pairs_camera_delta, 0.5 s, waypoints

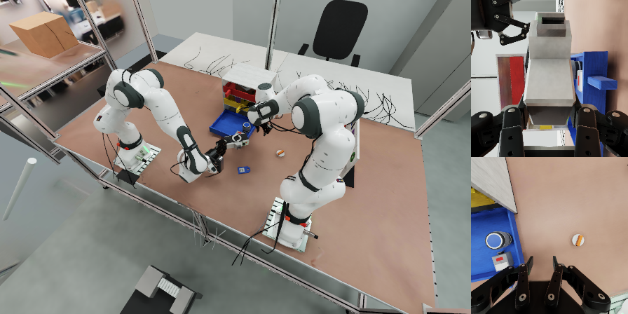R 165 -155 1261, 7 54 84, 76 52 -39, 50. L -46 -88 1226, 66 -59 47, -3 61 80, 43. Camera 1069, 0 -59 -81

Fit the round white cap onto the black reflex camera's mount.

R: position x=+128 y=+83 z=+4 rotation rx=-2.7 ry=+5.0 rz=+13.5 grip=-10 | L: position x=+0 y=+0 z=+0 grip=-40
